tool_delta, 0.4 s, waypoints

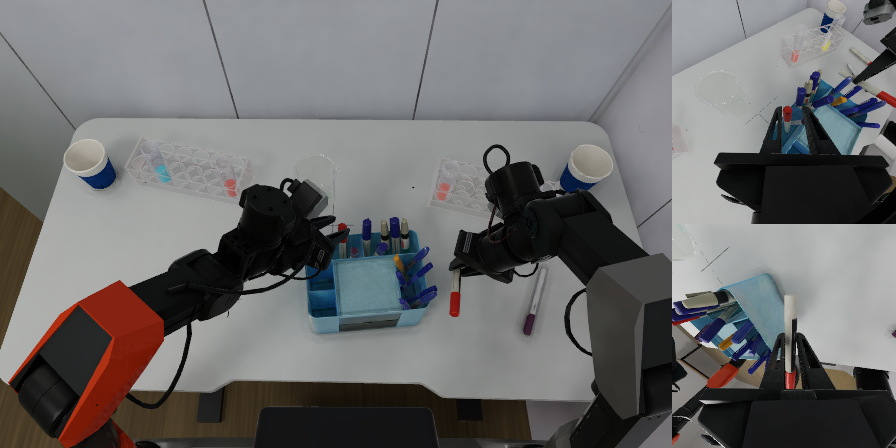R 193 741 290, -38 92 9, 86 39 -32, 13. L -7 694 345, 67 48 56, 68 -11 -72, 26. Camera 853, -1 89 45, 100 1 0

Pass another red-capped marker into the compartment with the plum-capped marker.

R513430452535482529487 L539553474507537534511
